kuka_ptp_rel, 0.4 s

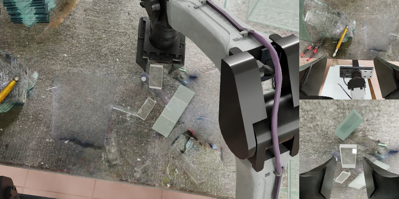R joints 29 123 95 -54 4 26, 358 -22 31, 17 1 -99, 6 -100 0, 50. L joints 12 86 110 -88 4 10, 272 278 296, 43 1 -90, 1 -100 -1, 87. Camera 1 2 699, 38 -2 -93, 13 -99 8

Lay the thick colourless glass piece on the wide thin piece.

R: PTP_REL {A1 0.00, A2 0.35, A3 -0.98, A4 1.34, A5 0.00, A6 0.00}
R: GRIP(50.9)
